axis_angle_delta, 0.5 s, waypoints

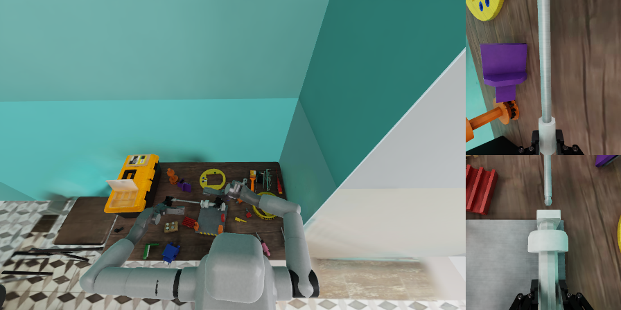R 452 133 70, 6 49 -87, 99 -13 -1, 24. L 491 435 63, 71 -9 -70, -70 10 -71, 18. Camera -48 -1 1192, 64 1 -77, 0 -100 -1

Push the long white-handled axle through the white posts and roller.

right position: 0.0 0.0 -0.1; rotation: 0.41 -0.40 0.82 0.6; gripper: 0.0
left position: -0.1 -0.7 -0.2; rotation: -0.25 0.57 -0.79 0.8; gripper: 0.0
